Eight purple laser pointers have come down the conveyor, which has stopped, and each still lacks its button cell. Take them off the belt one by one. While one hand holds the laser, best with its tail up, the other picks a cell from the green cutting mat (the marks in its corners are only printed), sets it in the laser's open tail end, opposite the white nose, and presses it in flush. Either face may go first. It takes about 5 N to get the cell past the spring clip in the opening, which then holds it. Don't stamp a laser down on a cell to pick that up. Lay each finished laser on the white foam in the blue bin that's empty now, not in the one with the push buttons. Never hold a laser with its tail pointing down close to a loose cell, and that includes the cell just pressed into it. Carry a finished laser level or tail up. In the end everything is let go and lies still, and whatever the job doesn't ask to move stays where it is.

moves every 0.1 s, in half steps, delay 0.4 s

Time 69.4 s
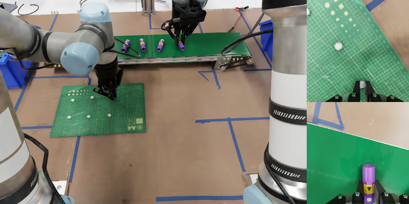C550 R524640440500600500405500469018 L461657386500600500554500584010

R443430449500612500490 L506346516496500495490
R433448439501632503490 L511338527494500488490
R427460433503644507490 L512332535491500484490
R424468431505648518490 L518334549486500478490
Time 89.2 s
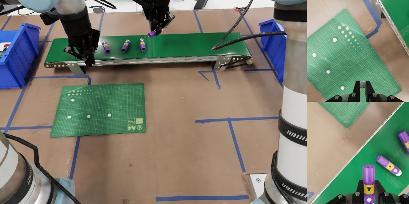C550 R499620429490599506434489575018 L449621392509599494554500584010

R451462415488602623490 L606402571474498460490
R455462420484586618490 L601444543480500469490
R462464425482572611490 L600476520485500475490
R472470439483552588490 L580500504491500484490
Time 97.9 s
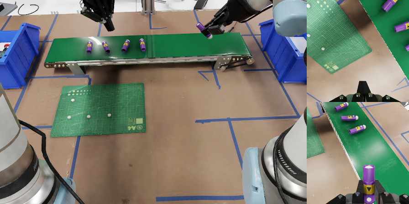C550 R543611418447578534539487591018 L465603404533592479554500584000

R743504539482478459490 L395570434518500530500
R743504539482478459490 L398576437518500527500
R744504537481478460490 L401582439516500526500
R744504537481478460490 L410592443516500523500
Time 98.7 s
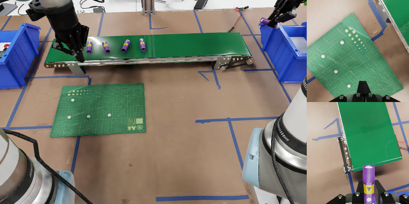C550 R601611429474595517517487598018 L440620389511599493554500584000

R688572527482482470490 L469592481506500509500
R640622519486486478490 L479578488504500505500
R600662513490490486490 L486568493
R561678506494494491490 L491550496
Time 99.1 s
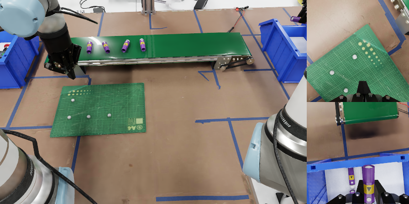C550 R630612434489599508506493600018 L432632383503600498554500584000

R534684499495496497490 L495538497
R517660497 L497524498
R509634494 L497514498
R505602493 L497508501
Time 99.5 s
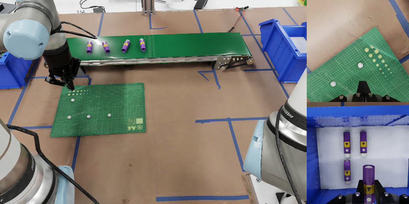C550 R649624437498600502499498600018 L429642381501600500554500584000

R502578494 L497504501
R502552494
R502534494
R502520494498502499515 L497500501499500502526
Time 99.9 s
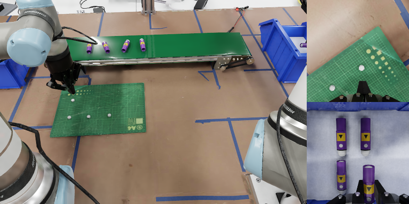C550 R652643438499600501498499600018 L429646381501600500554500584000

R502512494498502499515 L497498501499500502526
R501506496498502499515 L498498499500500500526
R501502496498500499515 L500498500500500500526
R499500497500500500509 L502498501500500500516
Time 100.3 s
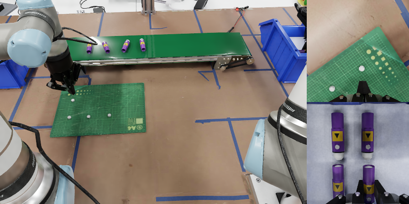C550 R652650438499600501498499600018 L429646381501600500554500584000

hold
hold
R499496502
R501496503
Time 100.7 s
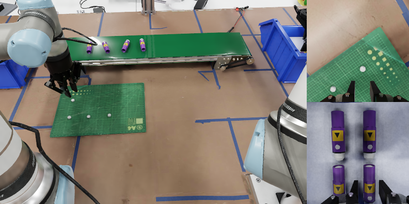C550 R652652437500600500499500600032 L428646381500600499554500584026

R501494503
R501496503
hold
hold
hold
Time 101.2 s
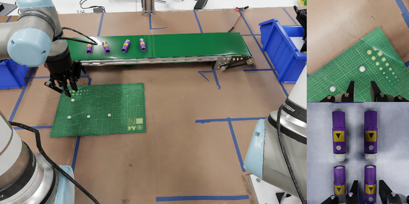C550 R652652437500600500498500600033 L428646381500600500554500584026

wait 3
R499488497
R499472497
R498428499
R500388500
R493344500500498500500
R486312500500496500500
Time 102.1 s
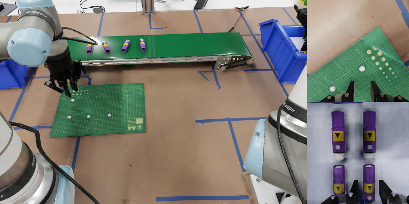C550 R652651437500600500498500600033 L429646381500600500554500584026

R456316501500486500500
R424330504500478500500
R375376506500462500500
R332418508500450500500
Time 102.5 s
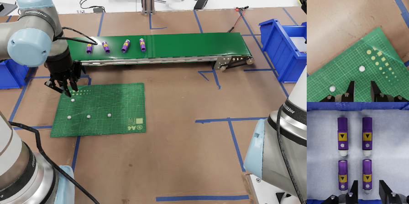C550 R652639437500600500498500600033 L429646381500600500554500584026

R299458509500440500500
R276486511500434500500
R265504510498430499500
R259512511498428499500
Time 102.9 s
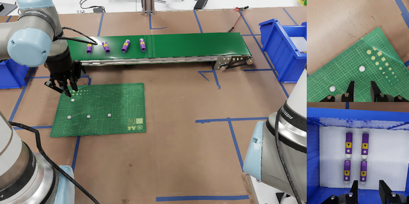C550 R643619438500600500490500599033 L429646381500600500554500584026

R257516510500428500500
R255518510500428500500
R255518510500428500500
R255520510500428500500
